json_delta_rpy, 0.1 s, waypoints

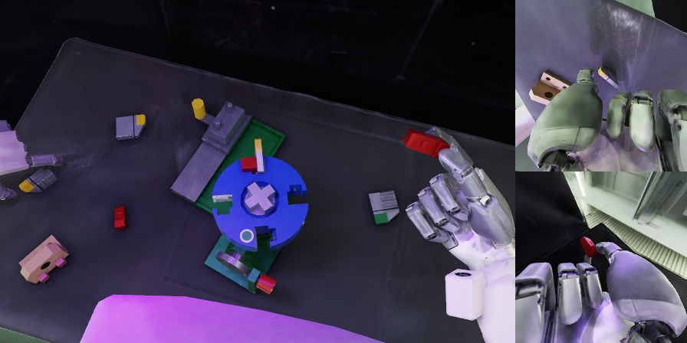R 441 -140 363, 23 73 65, -70 -34 63, 19, tips -42 -79 197, -39 -106 197, -21 -75 99, -2 -79 92, 15 -87 82. L 391 488 63, 14 21 -97, 85 -53 1, 78, tips -59 55 200, -59 146 200, -20 75 102, 0 77 96, 19 83 84. Camera 187 3 796, 38 9 -92, 24 -97 0

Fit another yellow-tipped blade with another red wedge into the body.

{"right": {"position": {"x": 0.0, "y": 0.3, "z": 0.0}, "rotation": {"roll": -0.1, "pitch": -0.1, "yaw": 0.0}, "grip": 0.00, "thumb": {"thumb_x": -0.1, "thumb_y": 0.2, "thumb_z": 0.1}, "index": {"index_x": 0.1, "index_y": 0.1, "index_z": -0.1}, "little": {"little_x": -0.1, "little_y": -0.1, "little_z": -0.1}}, "left": {"position": {"x": 1.0, "y": 1.0, "z": -6.4}, "rotation": {"roll": -0.6, "pitch": -0.1, "yaw": -0.6}, "grip": 0.83, "thumb": {"thumb_x": 0.1, "thumb_y": 0.4, "thumb_z": 0.0}, "index": {"index_x": 0.3, "index_y": -0.6, "index_z": 0.1}, "middle": {"middle_x": -0.1, "middle_y": 0.1, "middle_z": -0.1}, "ring": {"ring_x": -0.1, "ring_y": 0.1, "ring_z": -0.2}}}
